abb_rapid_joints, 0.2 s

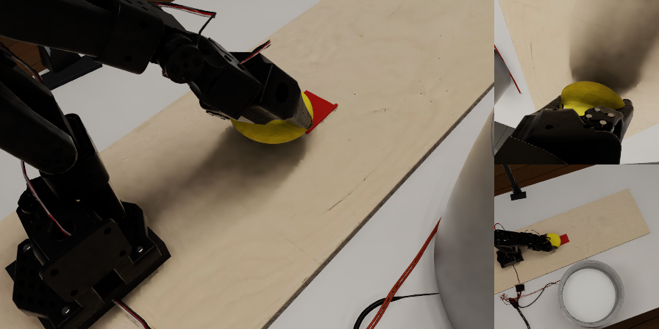R joints 105 -20 64 10 121, 203 -49 37, 58 -15 -80, -13 95 -28, 67. Camera -3 -249 311, 39 52 -76, 71 -70 -11
MoveAbsJ [105.0,-20.5,64.1,9.6,120.6], vmax, fine, tool0;
g_MoveTo 67.1;

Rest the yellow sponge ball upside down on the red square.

MoveAbsJ [103.2,-8.6,52.4,8.3,120.4], vmax, fine, tool0;
g_MoveTo 35.3;
